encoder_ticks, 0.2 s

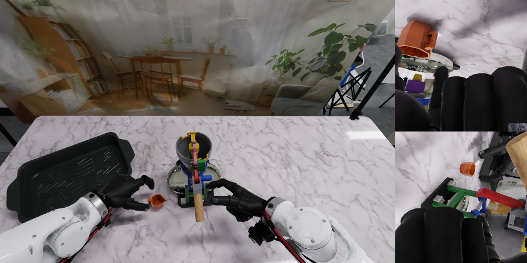R joints 73 58 -105 -114 0 19 23, 346 -56 147, -8 100 -1, -73 -5 68, 84, tips -51 -97 187, -39 -214 203, -24 -135 99, -2 -129 88, 10 -129 84. L joints 78 -35 -36 -92 34 -1 17, 410 153 52, -6 -72 -69, 100 -8 0, 50, tips -28 123 202, -12 184 197, -23 135 90, -9 132 79, 7 126 76. Camera 96 -11 705, 68 0 -73, 0 -100 1
2881,2706,856,751,2044,2264,2307,84,-51,-97,187,-39,-214,203,-24,-135,99,-2,-129,88,10,-129,84,2935,1650,1642,999,2436,2037,2243,50,-28,123,202,-12,184,197,-23,135,90,-9,132,79,7,126,76

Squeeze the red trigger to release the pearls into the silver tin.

2881,2706,856,751,2044,2264,2307,86,-51,-98,187,-38,-214,203,-24,-135,99,-2,-129,88,10,-129,84,2936,1660,1636,988,2431,2037,2239,55,-27,123,202,-12,184,197,-23,135,90,-9,132,79,7,126,76
